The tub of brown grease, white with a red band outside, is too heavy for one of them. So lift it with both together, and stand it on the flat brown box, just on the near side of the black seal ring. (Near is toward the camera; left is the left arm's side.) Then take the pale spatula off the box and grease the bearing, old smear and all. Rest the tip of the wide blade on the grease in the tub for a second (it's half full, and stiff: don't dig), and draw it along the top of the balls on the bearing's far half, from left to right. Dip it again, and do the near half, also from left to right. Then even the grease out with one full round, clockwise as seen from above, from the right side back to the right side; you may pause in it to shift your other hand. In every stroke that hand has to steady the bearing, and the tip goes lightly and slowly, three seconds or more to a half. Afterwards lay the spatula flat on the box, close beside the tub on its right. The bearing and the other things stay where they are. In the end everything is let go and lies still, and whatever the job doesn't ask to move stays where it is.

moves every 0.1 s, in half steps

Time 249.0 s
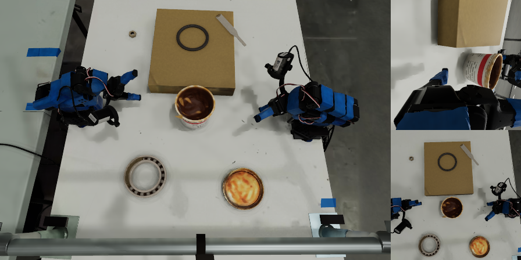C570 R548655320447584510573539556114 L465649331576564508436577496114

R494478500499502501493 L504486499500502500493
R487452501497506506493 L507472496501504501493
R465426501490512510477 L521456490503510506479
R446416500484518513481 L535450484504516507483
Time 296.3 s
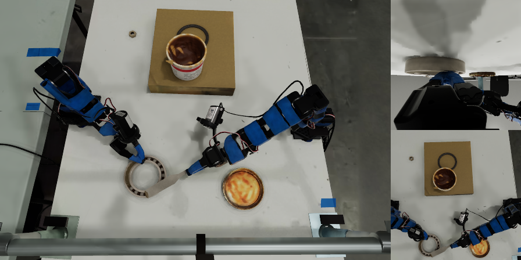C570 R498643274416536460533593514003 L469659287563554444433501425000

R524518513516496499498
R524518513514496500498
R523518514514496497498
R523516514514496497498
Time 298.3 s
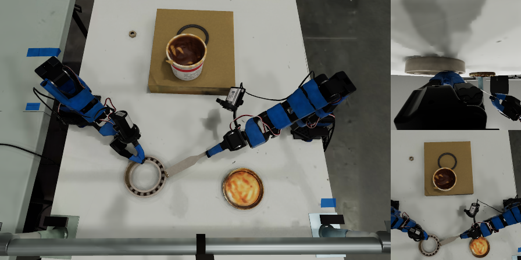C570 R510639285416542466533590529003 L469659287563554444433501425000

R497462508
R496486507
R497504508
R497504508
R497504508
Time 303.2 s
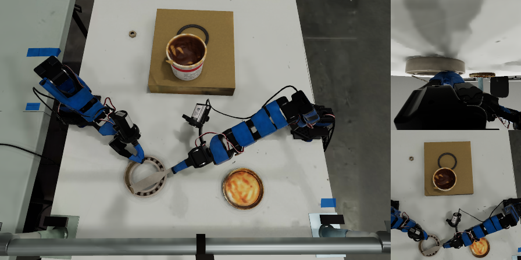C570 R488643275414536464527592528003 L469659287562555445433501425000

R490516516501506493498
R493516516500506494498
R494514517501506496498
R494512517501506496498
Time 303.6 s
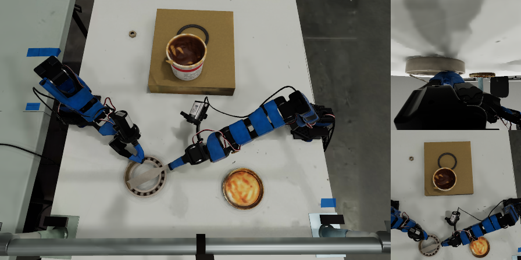C570 R486643277413536467528592527003 L469659287562555445433501425000

R496510518501506493498
R496508518501506493498
R499508513
R501510507
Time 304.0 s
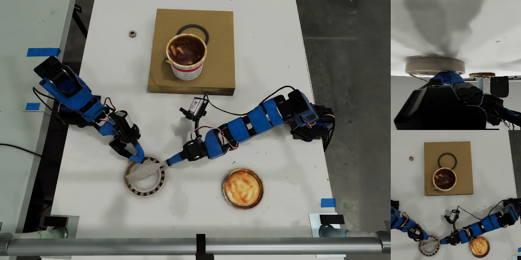C570 R485643280412537469530592527003 L469659287562555445433501425000

R503512503 L504470496494500494500
R503510503 L508440492490500487500
R503510503 L514432486484500482500
R503508503 L513420479487504487500
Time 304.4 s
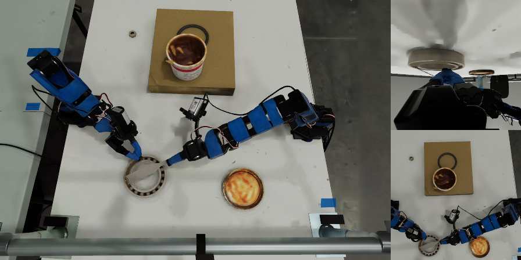C570 R485643280412537469530592527003 L467655289560559447433501425000

R503506503 L503414477497506497500
R501504501 L509420475492506492500
R501506501 L510448453497512497500
R501504501 L509470435508518508500
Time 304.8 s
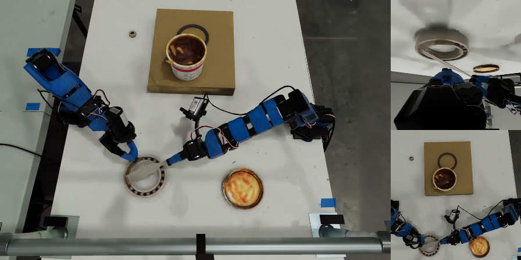C570 R485643280412537469530592527003 L467647284554565446429501429000

R500504500 L510476422514520511500
L511478421514518511500
L511484421514516511500
L511490418514516511500
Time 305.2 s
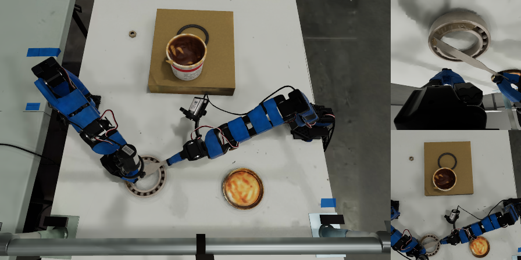C570 R485643280412537469530592527003 L468647271538580453421501438000

L510516439508512506500
L509532458500508500500
L506522475494504497500
L507510479490502493500
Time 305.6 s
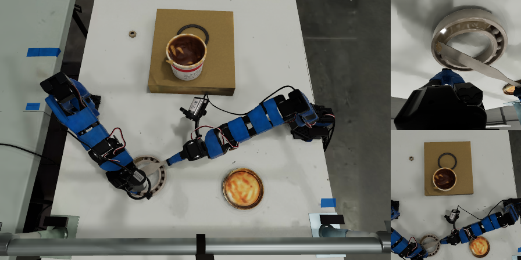C570 R485643280412537469530592527003 L469654266532584457419501441000

L509512480490502493500
L509512483490502493500
L503504489494502497500
L499498493497502497500
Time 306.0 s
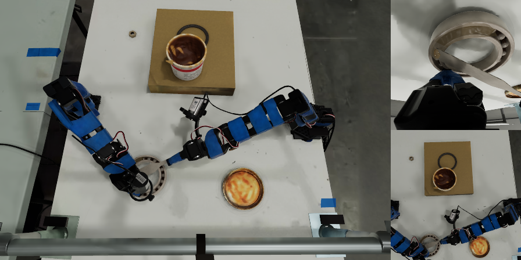C570 R485643280413538469530592527003 L469659265532584457419501441000

L501496493497502497500
L501498493497502497500
L500500494499500499500
L497504497500500500500
L497504497500502500500
L499504496
L499504496
L499502496
L499502496
L499502496
L499502496
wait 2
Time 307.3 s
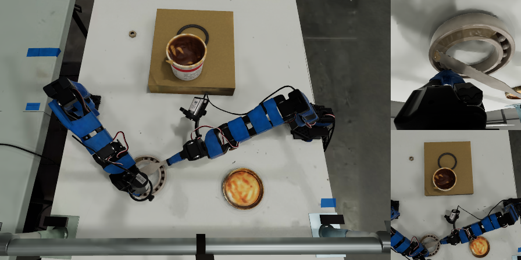C570 R485643280413538469530592527003 L469659265532584457419501441000

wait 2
R500500506
R500496511501504501498
R501498518
R503498520500506500498
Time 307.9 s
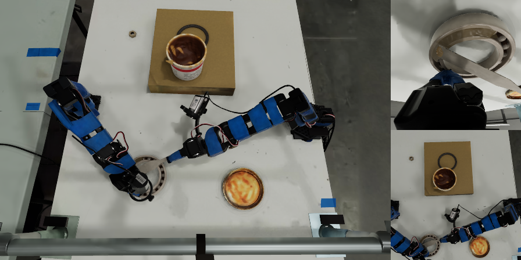C570 R485643282412538471531591526003 L469659265532584457419501441000

R504496518
R506496517499504501498
R507496518
R508496517499504501498
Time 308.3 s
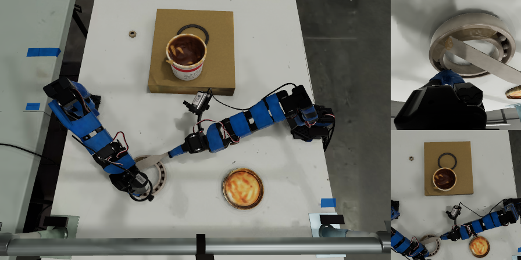C570 R486643286411538474532591526003 L469659265532584457419501441000

R510496516
R511496514500502503498
R513496513499504501498
R513494513494504500498
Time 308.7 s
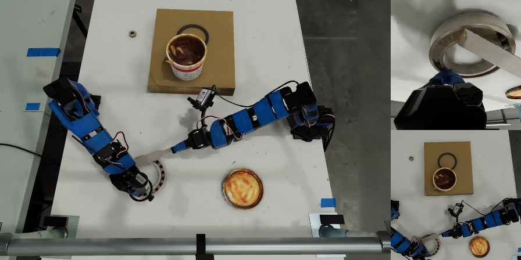C570 R488643289411538476532591524003 L469659265532584457419501441000

R516496513492506500498
R517496511490506499498
R518496510489506500498
R520496506489506500498
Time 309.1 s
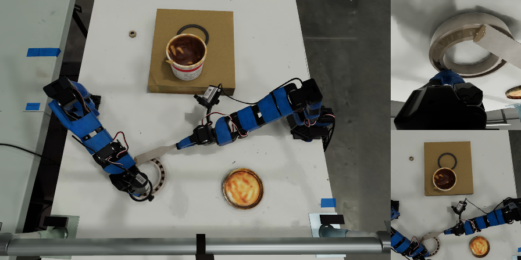C570 R491644291410538477535592516003 L469659265532584457419501441000

R520496503487504499498
R521496501489504497498
R523496500490502499498
R523496500489502500498
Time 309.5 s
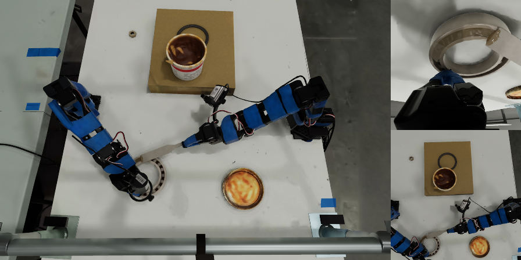C570 R495644293410538477537592508003 L469659265532584457419501441000

R524496499487502499498
R524494496487502499498
R523494494490500499498
R523496494490500499498
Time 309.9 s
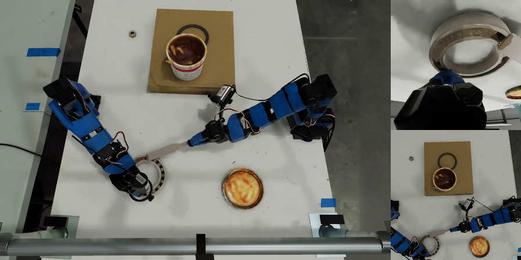C570 R499643294410538478539592500003 L469659265532584457419501441000

R523496494493498501498
R523496492
R521494487499494501498
R521494484499494501498
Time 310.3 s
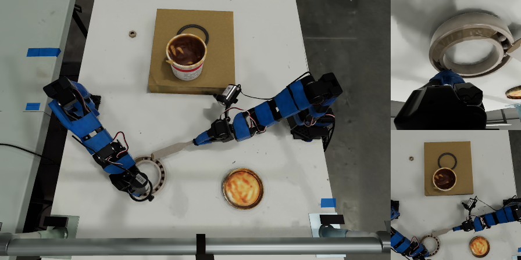C570 R502644294411539477540592498003 L469659265532584457419501441000

R521494482499492501498
R520494480499492501498
R518494479500490503498
R517496477499490501498
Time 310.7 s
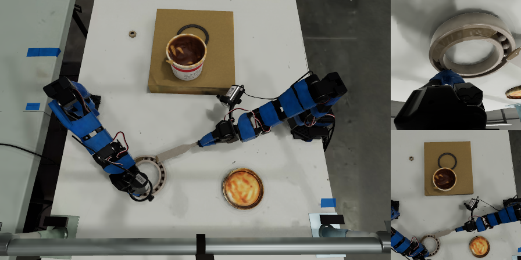C570 R505643293411539475540592499003 L469659265532584457419501441000

R517496477499490501498
R517494475499490504498
R516496473500490503498
R513496473499490501498
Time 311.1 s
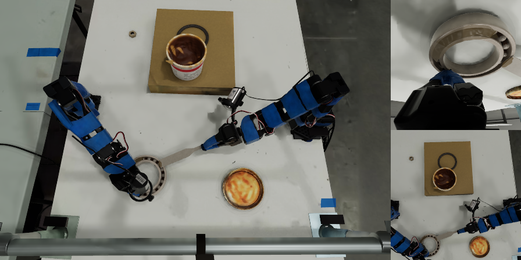C570 R507643291412538472540592500003 L469659265532584457419501441000

R511496475499490501498
R510494473499490501498
R509496475499490501498
R507496473499490501498
